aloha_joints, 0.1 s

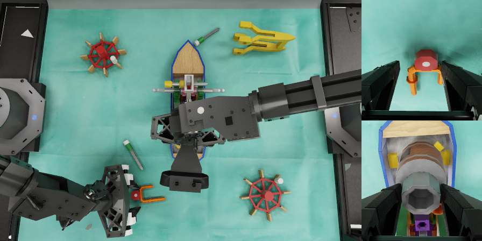R joints 7 26 -5 -1 69 -79, -54 -9 92, 0 1 -100, 7 100 1, 36. L joints -34 14 30 -167 -31 -52, -207 124 23, -6 -27 -96, 99 12 -9, 43. Camera -133 2 687, 19 1 -98, 1 -100 -1
[-0.598, 0.247, 0.526, -2.919, -0.534, -0.909, 0.68, 0.114, 0.460, -0.080, -0.010, 1.202, -1.375, 0.56]

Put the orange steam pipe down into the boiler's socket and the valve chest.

[-0.586, 0.262, 0.529, -2.912, -0.524, -0.925, 0.69, 0.111, 0.477, -0.078, -0.008, 1.202, -1.379, 0.34]
